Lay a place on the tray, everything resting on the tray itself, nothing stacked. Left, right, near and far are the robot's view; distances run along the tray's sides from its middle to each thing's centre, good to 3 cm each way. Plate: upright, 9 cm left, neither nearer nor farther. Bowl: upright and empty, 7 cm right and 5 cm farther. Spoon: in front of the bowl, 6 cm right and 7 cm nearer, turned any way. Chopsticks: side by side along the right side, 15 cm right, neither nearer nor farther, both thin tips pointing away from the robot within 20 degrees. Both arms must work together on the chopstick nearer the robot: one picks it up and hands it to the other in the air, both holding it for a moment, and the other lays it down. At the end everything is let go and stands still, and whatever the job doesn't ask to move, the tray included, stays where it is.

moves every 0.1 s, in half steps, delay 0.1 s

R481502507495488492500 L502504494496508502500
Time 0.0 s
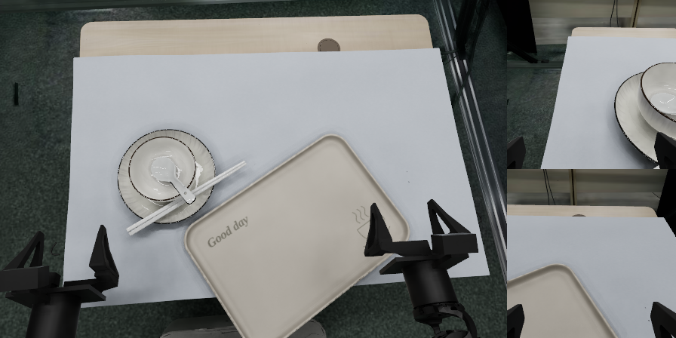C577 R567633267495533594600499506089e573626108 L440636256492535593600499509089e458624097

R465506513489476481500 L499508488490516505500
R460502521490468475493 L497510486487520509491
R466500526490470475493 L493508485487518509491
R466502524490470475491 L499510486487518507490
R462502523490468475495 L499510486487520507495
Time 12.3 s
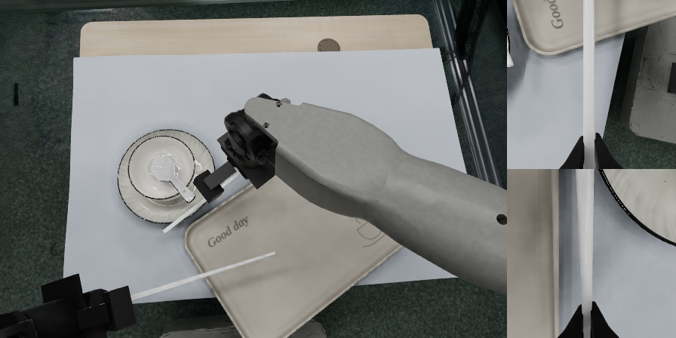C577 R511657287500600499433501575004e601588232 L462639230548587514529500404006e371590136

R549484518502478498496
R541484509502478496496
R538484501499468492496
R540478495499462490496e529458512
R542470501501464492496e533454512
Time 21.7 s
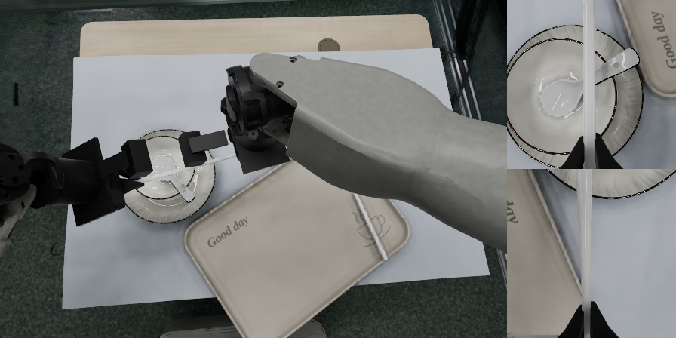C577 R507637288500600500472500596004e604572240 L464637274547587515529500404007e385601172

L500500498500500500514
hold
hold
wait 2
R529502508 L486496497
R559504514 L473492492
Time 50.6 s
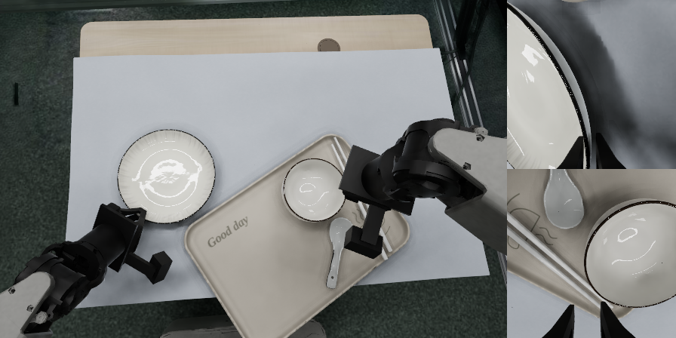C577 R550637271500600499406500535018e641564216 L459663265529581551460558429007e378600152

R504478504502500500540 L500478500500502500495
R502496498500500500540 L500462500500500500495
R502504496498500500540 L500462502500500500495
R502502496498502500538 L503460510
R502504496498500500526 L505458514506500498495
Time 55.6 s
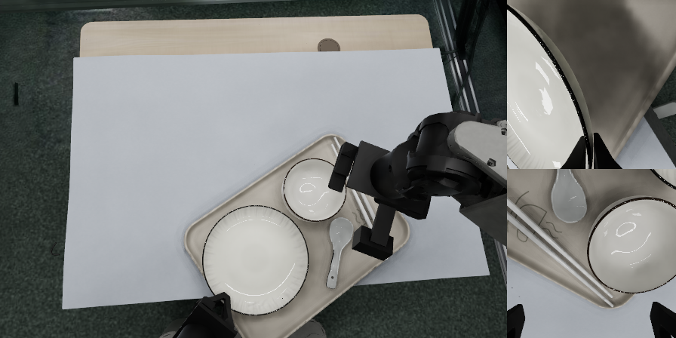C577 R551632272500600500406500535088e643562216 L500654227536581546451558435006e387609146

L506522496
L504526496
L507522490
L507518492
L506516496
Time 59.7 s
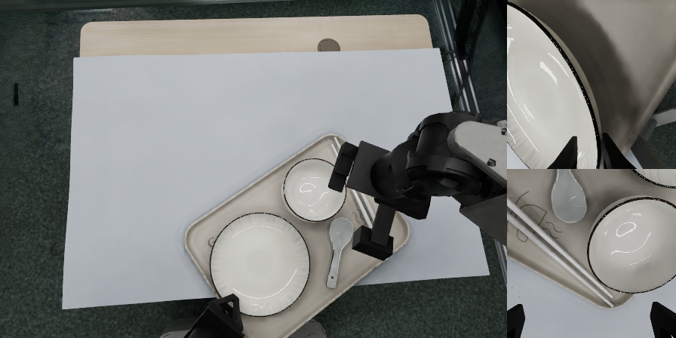C577 R551632272500600500406500535088e643562216 L501659226537580546450559437017e389610143

L483422491500498500535
L490414495500498500540
L494408502502498500540
L498444504502500500529
L498480506502500500512
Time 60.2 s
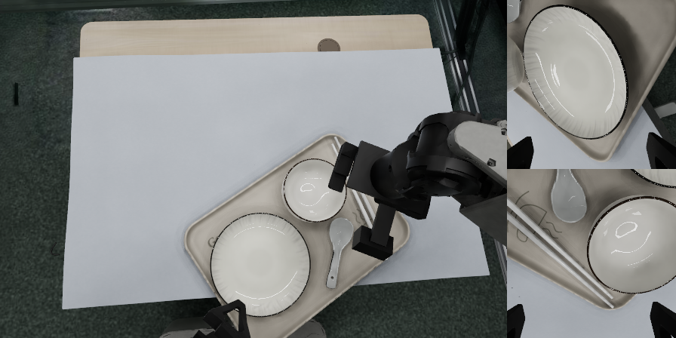C577 R551632272500600500406500535088e643562216 L499639223537580547451560437083e385607145

L494504502
L494506498
L496504498
L496504500
L496504498
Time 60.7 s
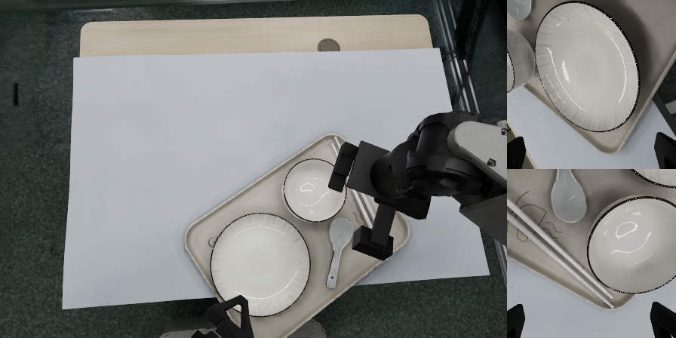C577 R551632272500600500406500535088e643562216 L499638224537579548451561437089e384606146

L496504498
L496504500
L498504498
L496504500
L498504498
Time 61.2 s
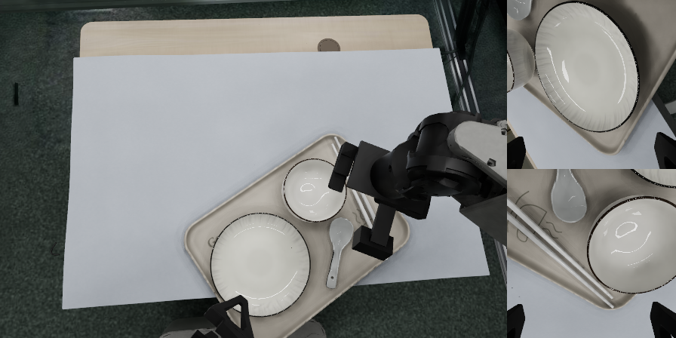C577 R551632272500600500406500535088e643562216 L499638224537580548451561437089e384606146

L496502500
L496502500
L498502500
L498504498
L496502500
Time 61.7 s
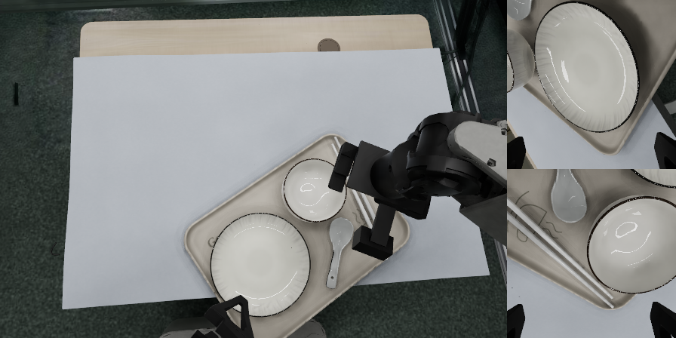C577 R551632272500600500406500535088e643562216 L499638224537580548451561437089e384606146

L496504500
L498504500
L496502500
L496502500
L498502500
L498502498
L496502500
L496504500
L498502500
L498502500
L496502500
L496502500
L498502500
L498502498
L496502500
L496504500
L496504500
L498502500
done
